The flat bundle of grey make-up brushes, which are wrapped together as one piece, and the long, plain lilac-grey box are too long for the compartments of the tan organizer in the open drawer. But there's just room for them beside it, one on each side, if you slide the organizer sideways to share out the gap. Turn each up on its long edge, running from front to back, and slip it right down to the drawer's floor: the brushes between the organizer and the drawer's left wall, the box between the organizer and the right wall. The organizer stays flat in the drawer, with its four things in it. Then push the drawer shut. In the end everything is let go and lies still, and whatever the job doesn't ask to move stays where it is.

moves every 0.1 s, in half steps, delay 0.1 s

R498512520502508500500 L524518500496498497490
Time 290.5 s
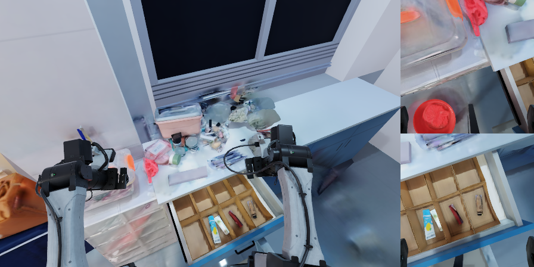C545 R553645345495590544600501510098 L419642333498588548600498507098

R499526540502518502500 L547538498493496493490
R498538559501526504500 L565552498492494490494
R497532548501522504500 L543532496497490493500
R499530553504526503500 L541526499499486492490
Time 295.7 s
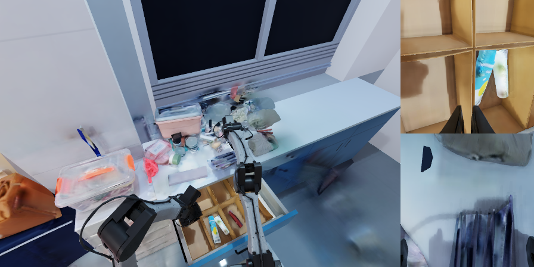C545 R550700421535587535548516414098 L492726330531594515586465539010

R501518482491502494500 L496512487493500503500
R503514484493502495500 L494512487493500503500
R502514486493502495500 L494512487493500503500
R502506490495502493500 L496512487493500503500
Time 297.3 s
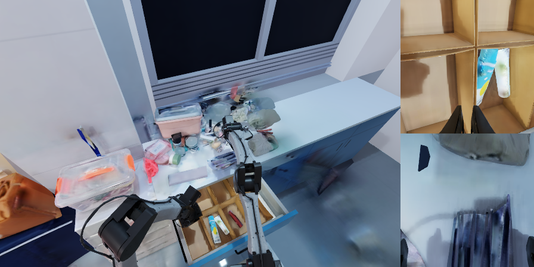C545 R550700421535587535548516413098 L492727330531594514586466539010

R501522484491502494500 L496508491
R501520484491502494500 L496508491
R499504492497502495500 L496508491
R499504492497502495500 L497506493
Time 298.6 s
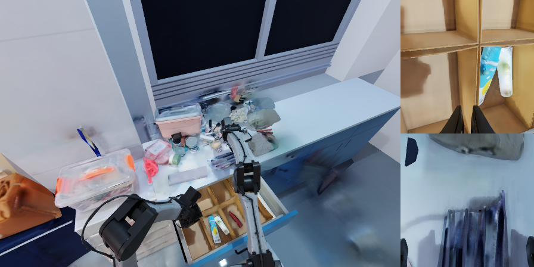C545 R550704419538587531547511412098 L492728329530594513586467539010

R502492500 L496502497
R500492500 L496502497
R502492500
R502492500
R500492500
R500492500
R500518498496500499500 L500524500
R499544496491498496500 L500548500
R499566494487498496500 L500566500
R497584493485498495500 L505568507
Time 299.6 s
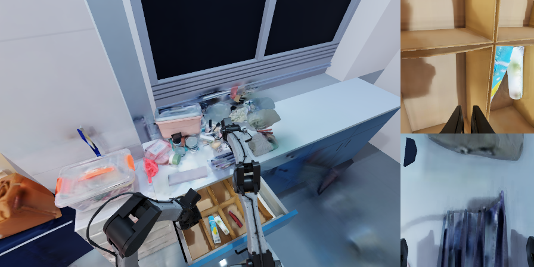C545 R550707419539588529547509412098 L489735326527596509587472540010

R497574493486498498500 L513558517507500493500
R499552496490498498500 L517554521510500492500
R500532498 L524532527512500492500
R500524500496500499500 L530512528512500492500
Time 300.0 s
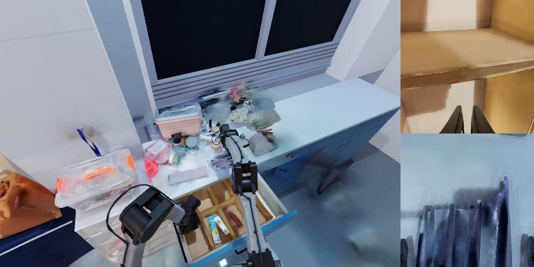C545 R550717417539589523547502412098 L489746325526596508587473541010

R500526498 L541498532510500492500
R500528498496500499500 L552498536510502492500
R501532494492500499500 L562498540510502490500
R501538492492500499500 L557492535508500491500
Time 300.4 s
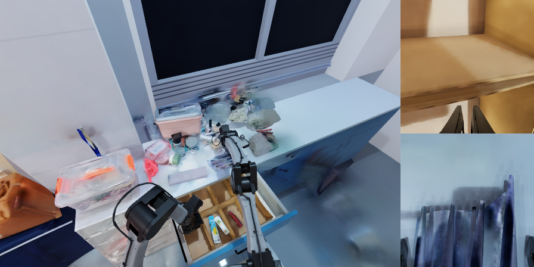C545 R550718418540589523547502412098 L493747328527596510587471540010

R502544490490500498500 L553490534505498493500
R501552486488500500500 L551490532505498495500
R501552486487500502464 L548492527
R501552486487500502464 L555488532505500495500
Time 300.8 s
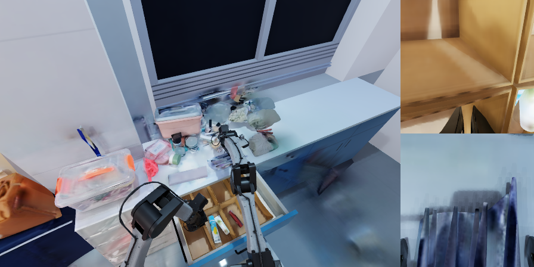C545 R550718418542587524547501412081 L498748330526596509587472541009

R501552486489500504481 L564484538508500491500
R501552486489500504488 L568482543510500490500
R501552484487500504488 L568480543510500490500
R499552484487498506488 L568480543510500490500
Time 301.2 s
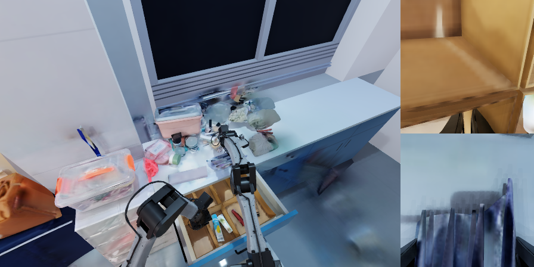C545 R550718418542587524547501412075 L503749332525596509587474541009

R498522487493498505490 L568480543510500490500
R497492491501498506490 L566480542510502490500
R496464491505498507490 L551480535510502490500
R495438495511498508490 L537480529510500490500
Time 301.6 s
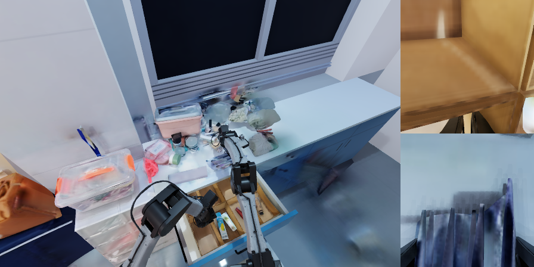C545 R550718417543587524548501412075 L508749334525597508587474541009

R485420495516492513490 L506478513510500488500
R473406491521486516490 L478476500510500488500
R473410501523486516490 L478476500510502490500
R456420496525476519490 L481446507510502490500
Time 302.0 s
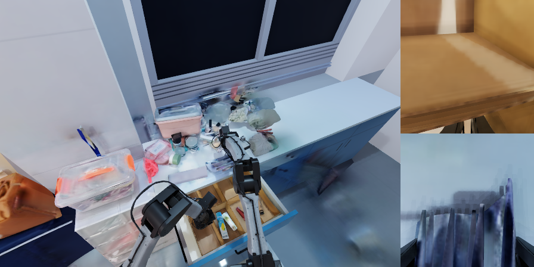C545 R549712411539589525549502413075 L503750329524597507587476542009

R442442485522466522490 L490420523515502486500
R447462480515468519490 L494424521514502488500
R442458485518466522490 L497414518512502490500
R439454491522464524490 L496412509507502493500
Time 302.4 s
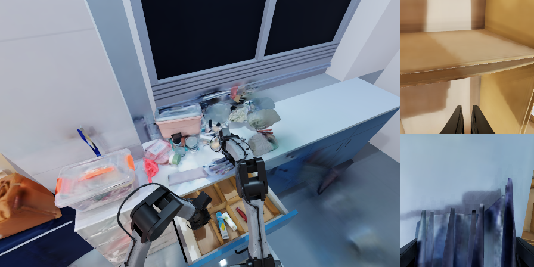C545 R543709405529590532559509420075 L501741331529595512586469541009

R441456479518464524490 L489412502505502495500
R435450478520460526490 L477408494505502493500
R431450477522458526490 L464412485506502491500
R433456476518460526490 L461424479504502491500
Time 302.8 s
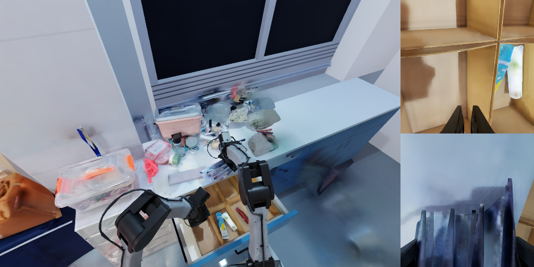C545 R536708396516591537569517430075 L499729330531594514585466540009

R433458478518462524490 L456430474506502487510
R433458478518462526490 L452434471509504483510
R434460470518460526490 L445434466512504480505
R448460487517468521490 L469446482511504484500
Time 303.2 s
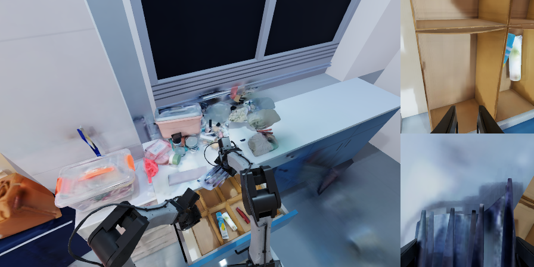C545 R529707388501592540577525441075 L489721323536592515583461541018

R448458487517468521490 L473444483511506482510
R442462483518466522490 L469444478511506482510
R437466466516462523490 L451438467512504480506
R430464459516458525490 L459422468514504476511
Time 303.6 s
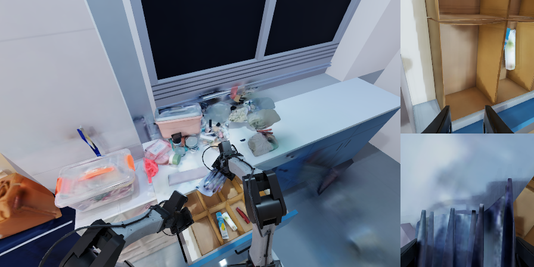C545 R523706382490590541582531452075 L482713319543588519579453540028

R427460463517458528490 L471414468514506476511
R431462465520460526490 L479420468512508478505
R429466465519458528490 L490418468510508479510
R427468463519458528490 L496418467506508481510
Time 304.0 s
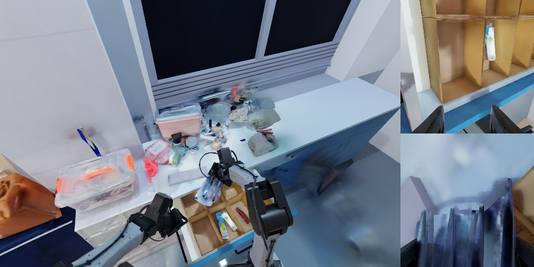C545 R516706373476588541585540466075 L478701315553581526573441536043

R429468465517458528490 L501416470506508481506
R424466458519456530490 L509414483509506481506
R421466451519452532490 L516416491511504482506
R430466459517458528490 L517432497511504484500
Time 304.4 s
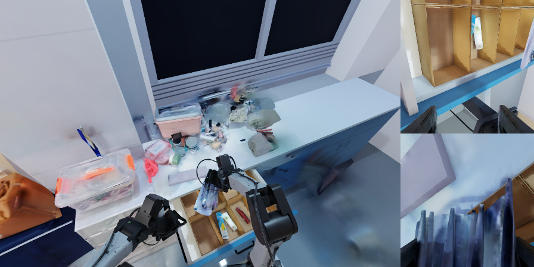C545 R508707364461584537586548481075 L477691311559577526569436534053

R428466459519456530490 L520454502508502487500
R425466454519456532490 L525470509508502489500
R434468458517460529490 L525474511508502489500
R431466457517458529490 L527482519510500492500
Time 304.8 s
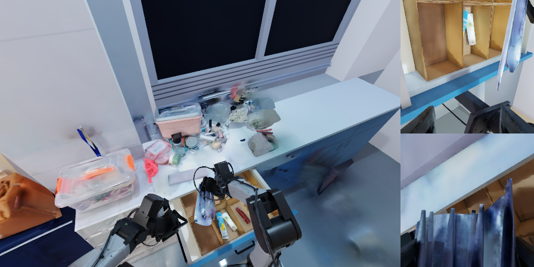C545 R500708355448580530583556496075 L479690310561576524568435534053

R434462462519460530490 L526486523512500492500
R434464460519462530490 L526490523512500492500
R446464470518468526490 L520488522514500492500
R453462477516472523490 L517488521513498494500
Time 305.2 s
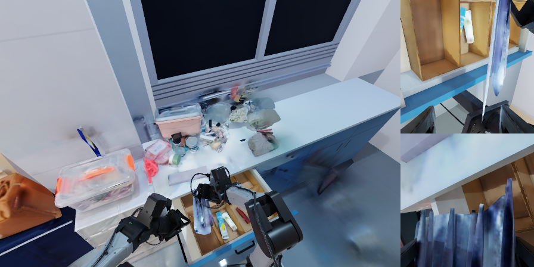C545 R493708348438575524578562508075 L482691311562575524567434534053

R458462482516474523490 L517488521513500494500
R461464481514476523490 L517488521511500494500
R463466481513478521490 L515488519511500494500
R464466483513478521490 L513486517511500494500
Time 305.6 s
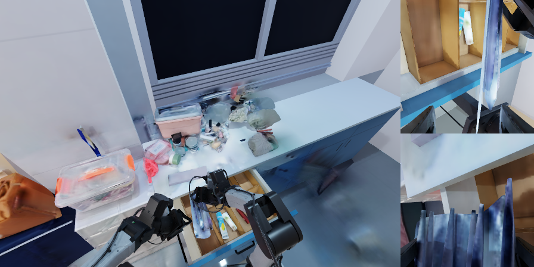C545 R490708346433572521575565515075 L483692312562575524567434534053

R466466486513480519490 L513486517511500494500
R468468484513480519490 L513486517511500494500
R471468483511480518490 L513488517511500494500
R474468487511482518490 L511486516511500494500
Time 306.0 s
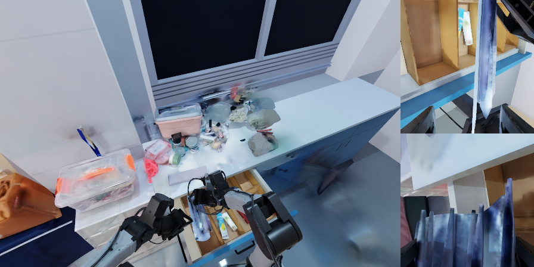C545 R488708343431570518572567519075 L483693312562575524567434534053

R477468492511484516490 L511484516511500496500
R479468494511486516490 L510482514511500496500
R481470494510488514490 L510482514511500494500
R482470497510488514490 L510480514513500494500
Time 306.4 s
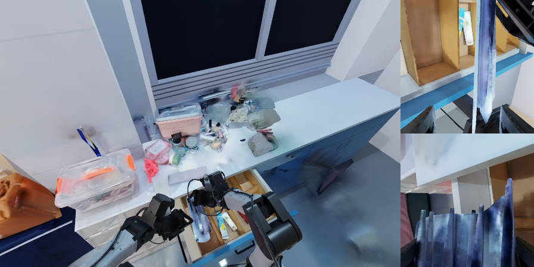C545 R487707343429569517571568521075 L484693312562575524567434534053

R482470497510490514490 L510480514511500494500
R482470497510490514490 L508480514511500494500
R482470497510490514490 L508480514511500494500
R484470497508490514490 L508480514511500494500
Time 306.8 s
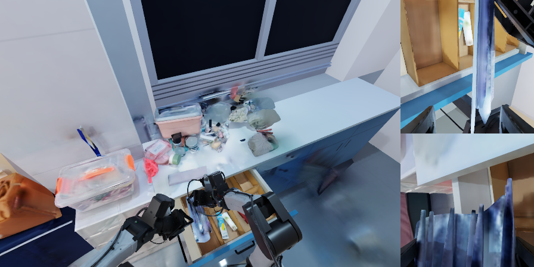C545 R487707343429568517570568521075 L484693312562575524567434534053

R484470497508490514490 L508480514511500494500
R484470497508490514490 L508480514511500494500
R484470497508490514490 L508480514511500494500
R484470497508490514490 L506480511511500496500
R484470497508490514490 L504484509509500497500
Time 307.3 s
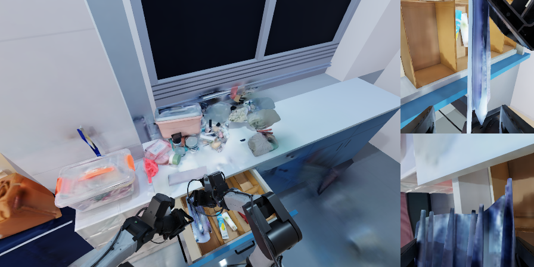C545 R487707342429568517570568522075 L484692313563573526566432532053

R486472499508492512490 L503490505
R490480500507494507490 L503494505
R496490501503496505490 L504494503
R498496500 L502494502
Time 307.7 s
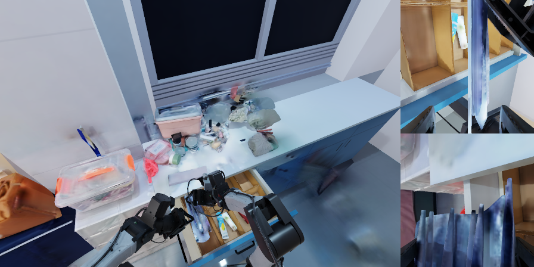C545 R485704342425564517566570526075 L485691313563573527566431531053

L502494502
L502494502
L502494502
L502494502
L502494502
L502494502
L502494502
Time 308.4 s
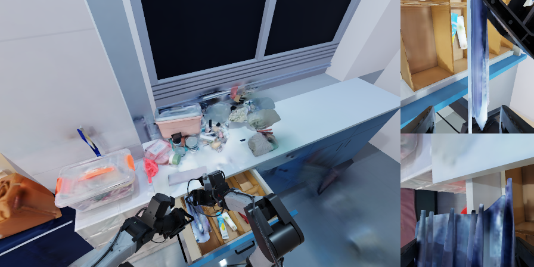C545 R485704342424564516565571527075 L485691314563573528566431531053

L502494502
L521508510
L540522517
L553534524
L554540530
L543532530
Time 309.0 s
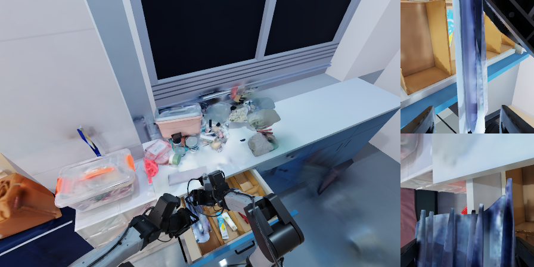C545 R485704342424564516565571527075 L492696315563574525567432530053

L536526527503494496500
L524518523503496496500
L518516515
L510514510
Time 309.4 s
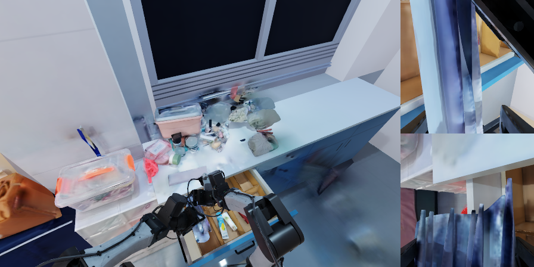C545 R485704342424564516565571527075 L496699318564572527566431530053

L507512505
L502512502498498500460
L500512500498498502460
L498512498498500502473
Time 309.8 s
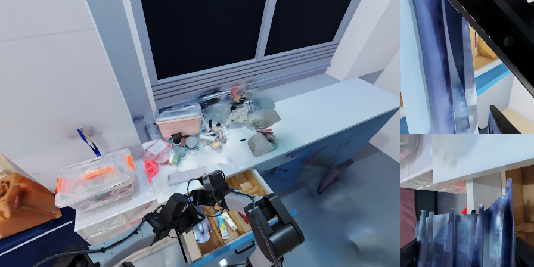C545 R485703342423562516564572527075 L497699319564572528565431532024

R500506498 L502508500500502502485
R500506500 L502508500500502502485
R500506500 L502508500500502502485
R500504498501502496518 L502508500
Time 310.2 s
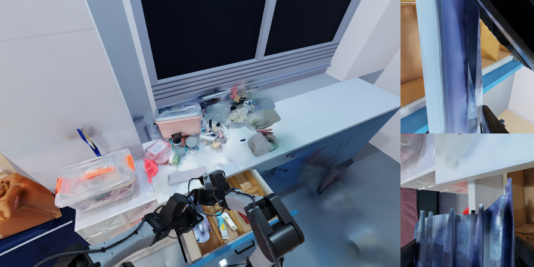C545 R485703342423562516564572527075 L497699319564572528565431532023

R500504498501502496518 L502508500
R502504498501502496513 L502508500
R504504501
R525486496 L502496502
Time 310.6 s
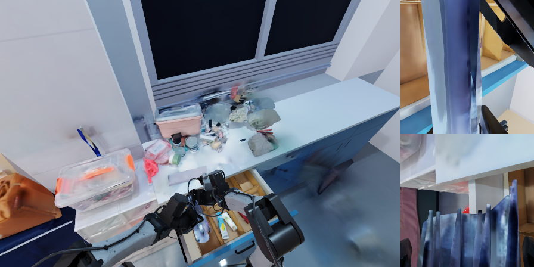C545 R484703342423562516564572528092 L497701319563573527566432532022

R548468492 L502496502
R573466491497500493500 L500498502502500502490
R589476492494498491500 L498500500499500506490
R591504494487492483484 L494506499495500515490
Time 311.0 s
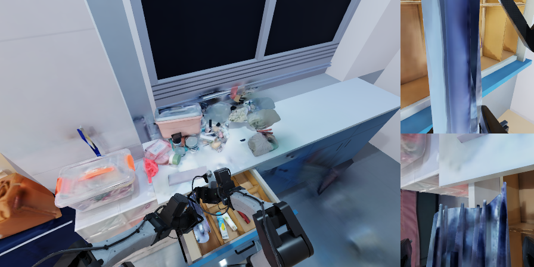C545 R493696344424562520565570528092 L497701319562574527566432532022

R591522494485486479484 L491510496490500523490
R583530492483484479491 L487512496489500528490
R583542491482482478487 L479518492486500530490
R583546489480482478487 L474522487486500534490
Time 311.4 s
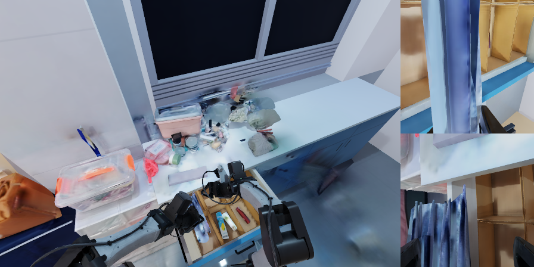C545 R507698348430570517571564529070 L497702319555580523573441534022

R585544493480482478493 L472524485483500536490
R561534487483486483500 L476518486487500528490
R564534485483486483487 L476516488487500528490
R570536484481486480487 L472518487486500530490
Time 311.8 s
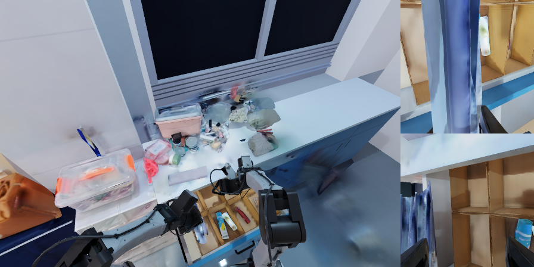C545 R517701351435575511574560531058 L495705318543588518580453537022

R586542495480486478493 L474520487486500534490
R567536490483490483500 L476516488487500526490
R566534483481488482487 L472516485487498528490
R570534484479486480487 L470516484486498530490
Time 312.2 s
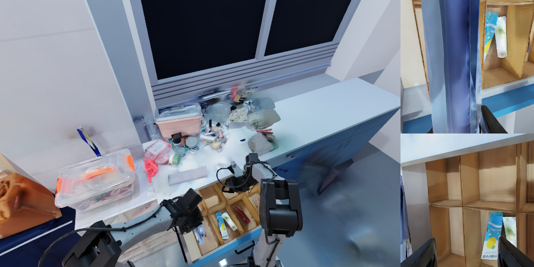C545 R528705355441581507578554533045 L493707317533594513585465539022

R584538495478486478493 L470518484484498534490
R568534486479490482500 L472514487487498528490
R565534477477490484487 L468514484486498530490
R569532478477488482487 L467514482486498532490
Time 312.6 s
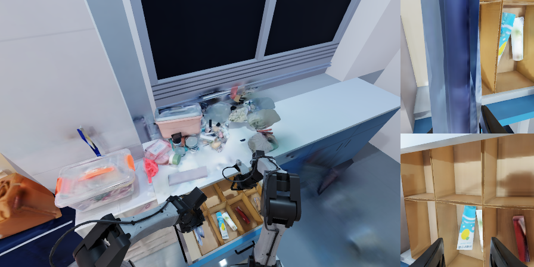C545 R539709359449586503581547535032 L492709317522597509589476539022

R583536489475488479493 L467516482483498536490
R567532479477492484500 L468514484484496530490
R563532475474490485487 L465512481484496532490
R566534473474488485487 L461512479484494534490
